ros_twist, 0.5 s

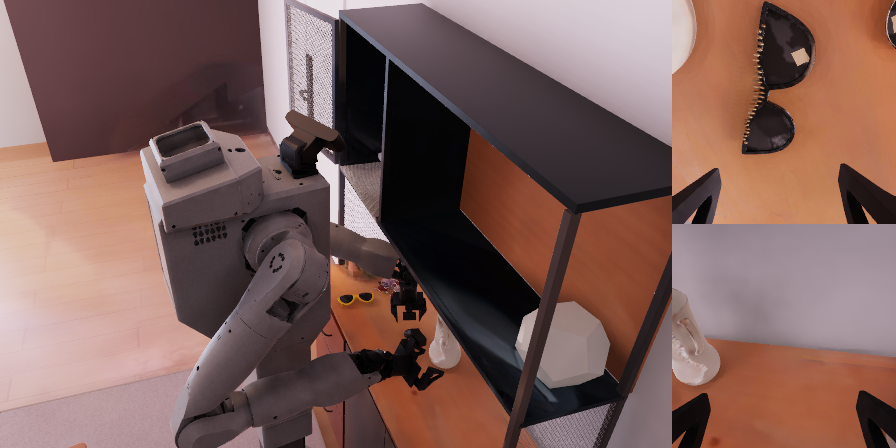R 366 -238 303, 93 2 -36, 2 -100 0, 89. L 521 119 99, 4 -7 -100, -88 46 -6, 73. Base. Head 17 58. Camera -331 -1142 1521, 34 75 -56, 91 -42 0

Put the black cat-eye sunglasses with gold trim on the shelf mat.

right_twist: {linear: {x: 0.000, y: 0.000, z: 0.000}, angular: {x: 0.00, y: 0.00, z: 0.00}}
right_gripper: {position: 0.089}
left_twist: {linear: {x: 0.022, y: -0.006, z: -0.021}, angular: {x: 0.27, y: -0.06, z: -0.35}}
left_gripper: {position: 0.074}
cmd_vel: {linear: {x: 0.000, y: 0.000}, angular: {z: 0.000}}
head: {pan: 0.00, tilt: 0.00}
